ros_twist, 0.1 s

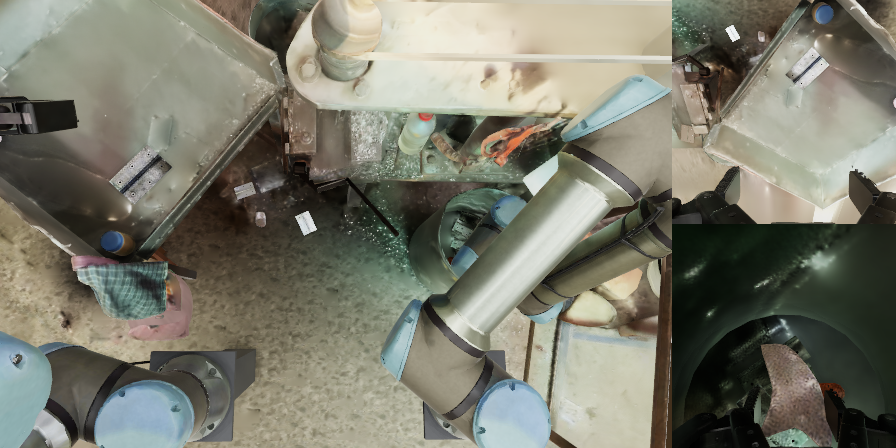R 298 -390 188, -18 -5 -98, -39 92 2, 55. L 370 327 905, 49 1 -87, -1 100 0, 88. Camera 158 4 1351, 19 -2 -98, 0 -100 2

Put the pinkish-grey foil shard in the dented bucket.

right_twist: {linear: {x: 0.000, y: 0.000, z: 0.000}, angular: {x: 0.00, y: 0.00, z: 0.00}}
right_gripper: {position: 0.074}
left_twist: {linear: {x: 0.000, y: 0.000, z: 0.000}, angular: {x: 0.00, y: 0.00, z: 0.00}}
left_gripper: {position: 0.088}
